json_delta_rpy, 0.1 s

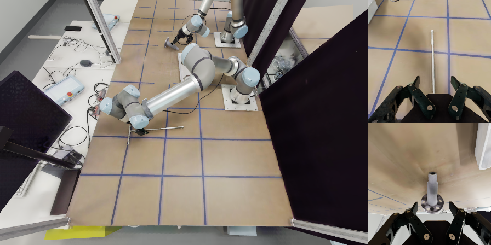R 535 -203 80, 63 -26 -73, 38 93 -1, 88. L 664 666 51, -50 -5 -87, -10 99 0, 88. Camera 454 1085 914, -2 -47 -88, -100 -1 3

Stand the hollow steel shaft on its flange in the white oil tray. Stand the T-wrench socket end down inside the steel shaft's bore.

{"right": {"position": {"x": 3.5, "y": -1.7, "z": -3.8}, "grip": 0.79}, "left": {"position": {"x": -2.3, "y": -1.0, "z": -3.2}, "grip": 0.54}}
